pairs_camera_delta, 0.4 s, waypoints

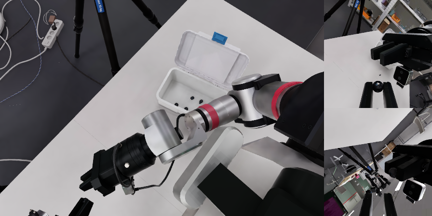R -200 191 614, -84 50 19, 15 56 -81, 16. L -200 254 620, 36 -75 56, 78 -8 -62, 14. Camera 940, 0 -31 -95

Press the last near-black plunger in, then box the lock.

R: position x=+0 y=-5 z=+1 rotation rx=+0.2 ry=-0.2 rz=+0.1 grip=+1 | L: position x=+0 y=+0 z=+0 rotation rx=+0.1 ry=+0.0 rz=+0.1 grip=-14
